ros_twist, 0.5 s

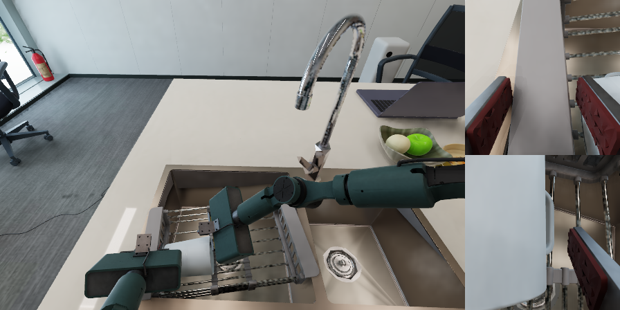R 703 76 -11, 6 62 -78, 96 18 21, 33. L 665 195 17, 71 18 -68, 12 -98 -13, 41. Base. Camera 426 1 528, 74 0 -67, 0 -100 0

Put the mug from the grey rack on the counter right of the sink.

right_twist: {linear: {x: 0.004, y: -0.002, z: -0.003}, angular: {x: 0.00, y: 0.01, z: 0.00}}
right_gripper: {position: 0.000}
left_twist: {linear: {x: 0.000, y: 0.000, z: 0.000}, angular: {x: 0.00, y: 0.00, z: 0.00}}
left_gripper: {position: 0.000}
cmd_vel: {linear: {x: 0.000, y: 0.000}, angular: {z: 0.000}}
